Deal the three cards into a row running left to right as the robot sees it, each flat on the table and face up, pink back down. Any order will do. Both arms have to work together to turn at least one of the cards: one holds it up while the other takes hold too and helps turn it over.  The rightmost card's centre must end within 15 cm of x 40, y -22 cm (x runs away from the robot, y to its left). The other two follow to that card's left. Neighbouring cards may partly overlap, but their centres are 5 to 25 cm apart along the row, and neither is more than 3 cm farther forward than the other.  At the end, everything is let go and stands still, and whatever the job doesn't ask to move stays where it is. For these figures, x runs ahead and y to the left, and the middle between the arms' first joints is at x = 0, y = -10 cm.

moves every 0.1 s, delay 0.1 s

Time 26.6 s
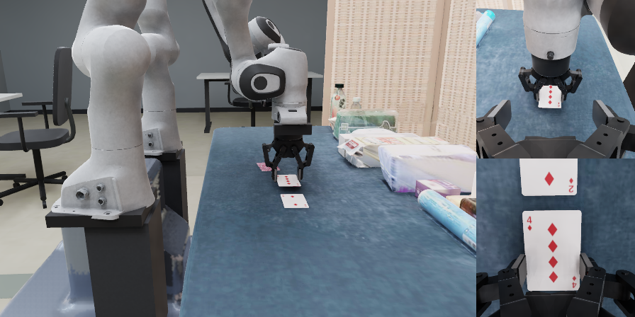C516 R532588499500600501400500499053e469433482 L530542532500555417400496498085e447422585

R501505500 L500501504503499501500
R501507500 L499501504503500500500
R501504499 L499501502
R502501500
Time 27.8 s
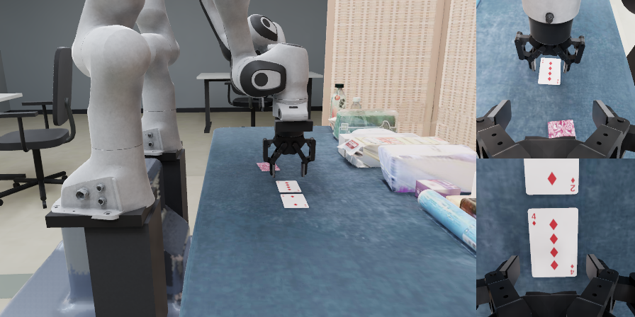C516 R532583499500600503400500499074e466431480 L529548538501572430400495495085e443422585

R498469498512500500506 L496517508513499502500
R498474499517500501500 L495520509516498502500
R499478500520500501500 L495523508517498502500
R500479501520500501500 L495523506517498502500
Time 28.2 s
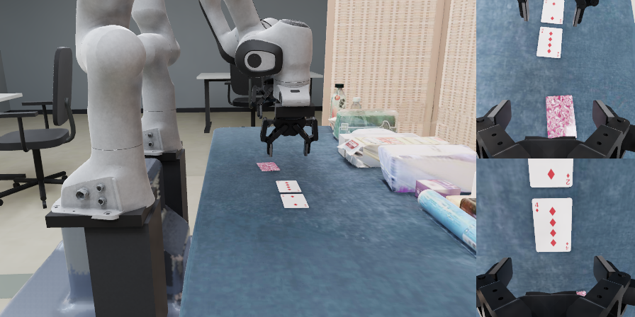C516 R532570499500598522400500500085e456425470 L528555542500584446401495491085e443422583

R500481502520500500500 L496523507517498502500
R500481501519500500500 L497523506517498501500
R500479499519500500500 L496523505517498501500
R500479500519500501500 L497524505517498501500
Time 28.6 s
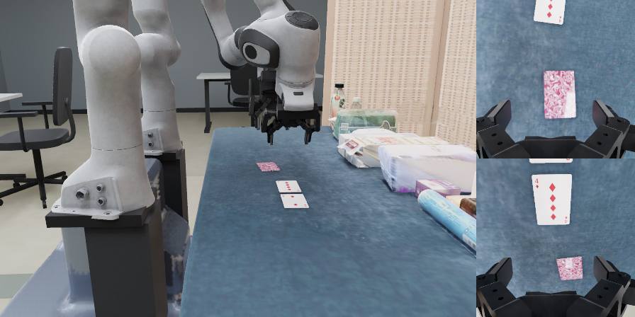C516 R532561499500587548400500500085e451424465 L526565545500595468401496488085e448423580

R500480501520500501500 L497525504517498501500
R501482500518500500500 L498525503515498501500
R500489499511500500500 L499517502510498501500
R500494500506500500500 L500513501506499500500
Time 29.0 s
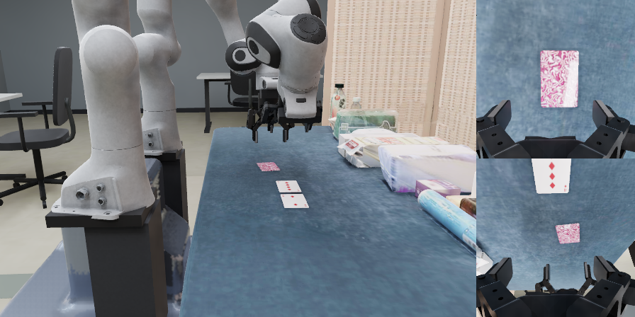C516 R532553499500572570400500500085e450423461 L524575546500599490401498484085e456425577

R500495502505500500500 L500512502504499500500
R501495500506500500500 L498515501504499500500
R500496498505500501500 L499513501503500500500
R500497499504500501500 L501508501503500500500
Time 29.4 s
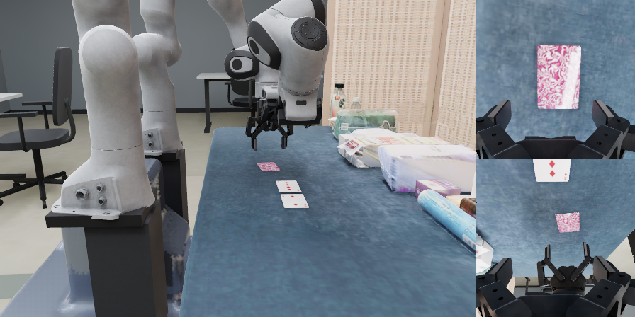C516 R532551499500566575400500499085e450423460 L523580546500600496401499483085e461427575

R501497500503500500500 L501507501
R501498500503500500500 L500508500502499500500
R500498499503500500500 L500508501502499500500
R501498499503501500500 L500508501503500500500
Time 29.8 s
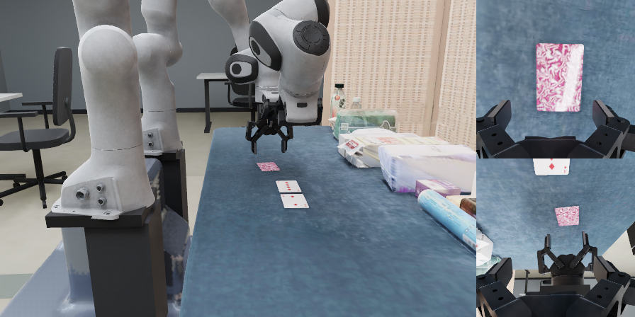C516 R532549499500563578400500499085e451423460 L523583546499600498401499483085e463428574

R501498499 L501505500
L501502500
hold
hold
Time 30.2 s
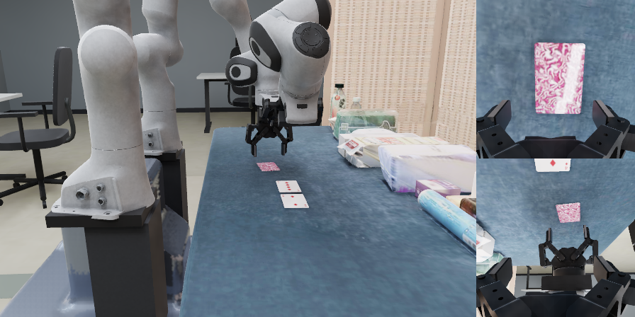C516 R532549499500561580400501500085e451423460 L523585547499600500401499483085e466430572

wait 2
L499504498
L498508496
L497511495
L499509496500501499500
L500507497
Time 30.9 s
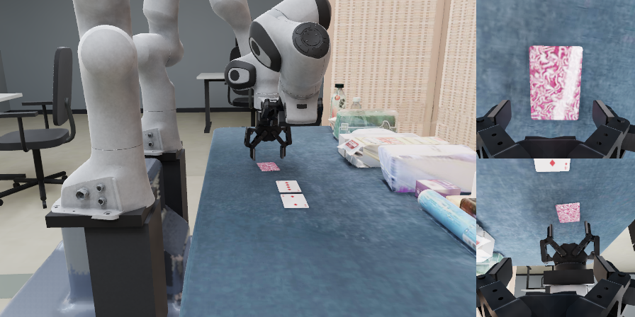C516 R532549499500561580400500500085e451423460 L522588545500600500401500483085e467431571

L499506497
L498508497
L499506497
L500503499
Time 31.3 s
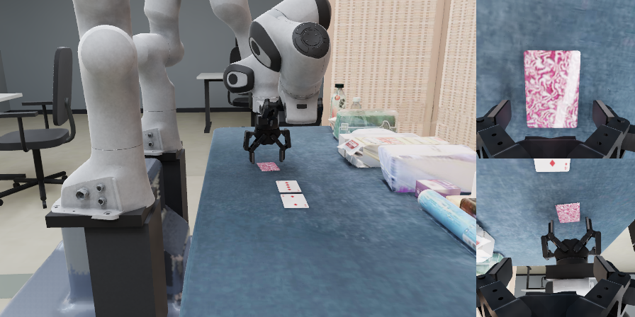C516 R532549499500561579400500500085e451423460 L521590544500600500401500484085e469432570

L501501500
hold
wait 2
L500500500500500500466
L500500500500500500466
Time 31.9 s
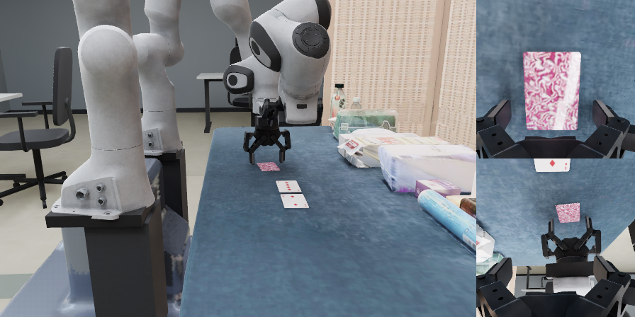C516 R532549499500561579400500500085e451423460 L522590544500600500401500484083e470432569

L500500500500500500469
L500500500500500500479
L500500500500500500488
hold
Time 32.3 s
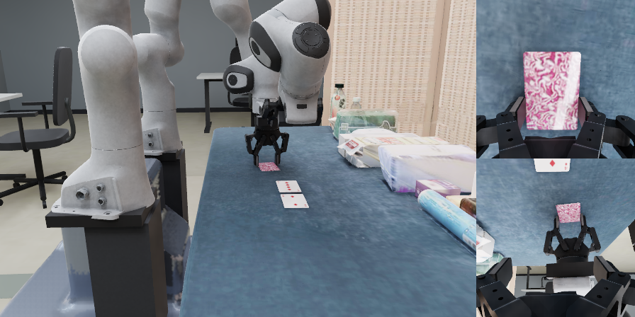C516 R532549499500561579400500500085e451423460 L521590544500600501401500484053e470432569

hold
hold
R500496500505500500500 L501486500499500500460
R500491500509500500500 L502471500499500500460
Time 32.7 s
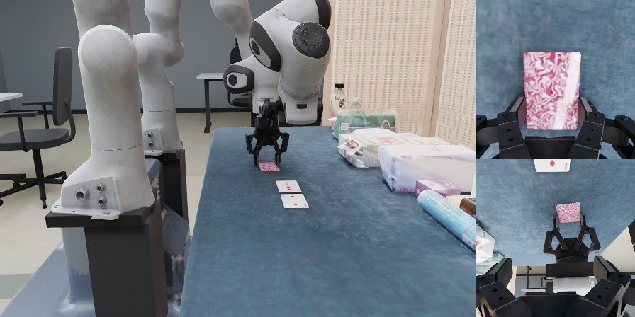C516 R532548499500560580400500500085e451423459 L522590544500600500401500484053e468432570

R501489498511500500500 L501459500499501501460
R502490498511499500500 L500460500496501501490
R502490501511499500500 L501466498492501500490
R502491500510500500500 L502467499491501500490
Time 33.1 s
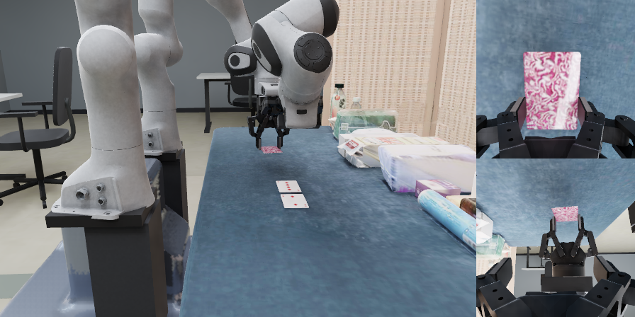C516 R532544499500547588400500500085e453424459 L523575543500600496401500485053e456425576

R501488500511500500500 L501464498488502500490
R501485502513500500500 L502462495485503500490
R502491501510500500500 L501475497487502500490
R502492501511500500500 L501477497487502500490
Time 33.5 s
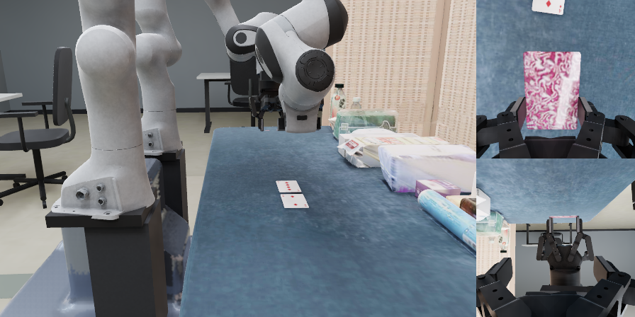C516 R532539500500533595400500500085e458425458 L525561542501598479401498487053e443422581

R502486504514500500500 L503473494484502499490
R502483503516500500500 L504462492480503499490
R502486503515500500500 L503463493481503499490
R502486506516500500500 L504467491481503498490
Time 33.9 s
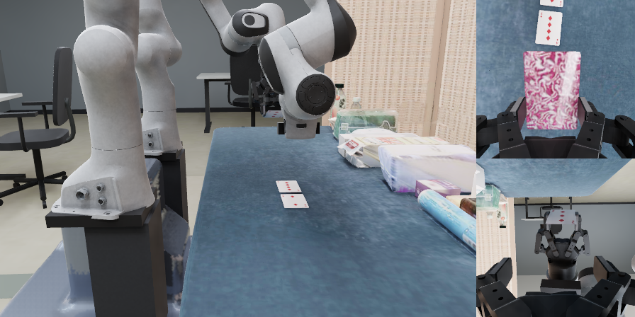C516 R532533501500513599400500500085e464428458 L527548541500590457401496491053e435421585

R502486506516500500500 L505467490481502497490
R502487507515500500500 L504466488481502498490
R502486507515500500500 L504466486481503498490
R502487509516500500500 L506468482481503497490
